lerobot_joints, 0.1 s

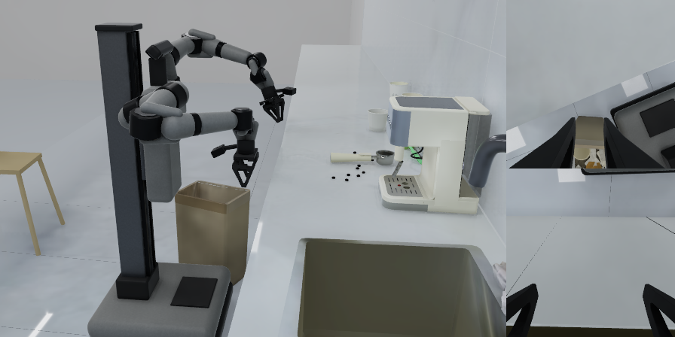R joints -27 85 -20 -142 -14 -47 -86, 308 -190 -15, 0 -1 -100, 3 100 -1, 89. L joints -97 77 -87 -109 91 53 -5, 388 278 65, 37 -16 -91, -41 -91 -1, 23. Camera 484 -1691 573, -9 93 -34, 99 10 0
{"right_j1.pos": -27.1, "right_j2.pos": 85.1, "right_j3.pos": -19.6, "right_j4.pos": -141.5, "right_j5.pos": -13.7, "right_j6.pos": -47.2, "right_j7.pos": -85.9, "right_grip.pos": 99, "left_j1.pos": -96.5, "left_j2.pos": 77.4, "left_j3.pos": -86.5, "left_j4.pos": -108.6, "left_j5.pos": 91.2, "left_j6.pos": 53.2, "left_j7.pos": -4.6, "left_grip.pos": 26}

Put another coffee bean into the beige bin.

{"right_j1.pos": -27.1, "right_j2.pos": 85.1, "right_j3.pos": -19.6, "right_j4.pos": -141.5, "right_j5.pos": -13.7, "right_j6.pos": -47.2, "right_j7.pos": -85.9, "right_grip.pos": 99, "left_j1.pos": -96.3, "left_j2.pos": 76.7, "left_j3.pos": -86.3, "left_j4.pos": -108.0, "left_j5.pos": 90.9, "left_j6.pos": 53.3, "left_j7.pos": -5.1, "left_grip.pos": 27}
